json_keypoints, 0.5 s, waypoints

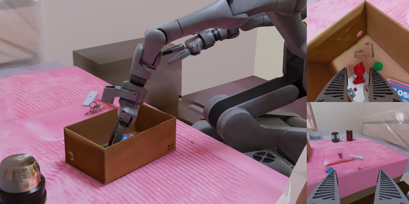R 341 -272 162, 93 -3 -37, -2 -100 3, 119. L 731 330 57, 40 8 -91, -16 -98 -15, 65. Camera 1016 1764 833, -27 -88 -38, -96 29 0
{"right": {"points": [228.9, -269.0, 206.1, 341.7, -202.8, 159.9, 339.3, -341.8, 164.2]}, "left": {"points": [683.7, 320.4, 166.9, 724.6, 288.3, 50.7, 737.9, 371.2, 63.6]}}

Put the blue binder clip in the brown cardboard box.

{"left": {"points": [658.6, 269.4, 286.7, 700.3, 235.6, 171.2, 714.6, 319.1, 183.7]}}
